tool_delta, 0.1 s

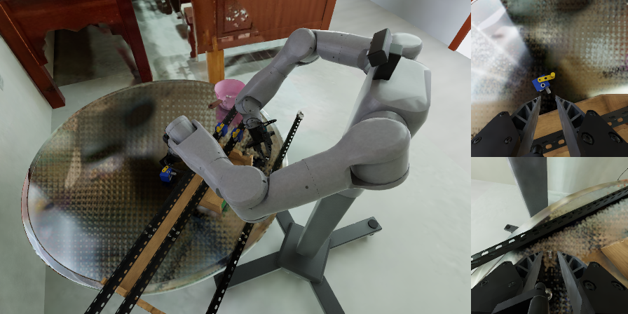R 137 924 734, 35 79 -50, -82 0 -57, 24. L -236 817 621, -35 90 26, 67 4 74, 25. Camera 940, 0 78 62, 100 0 0

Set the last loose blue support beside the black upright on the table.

R500500500500500500501 L508508513503502489501
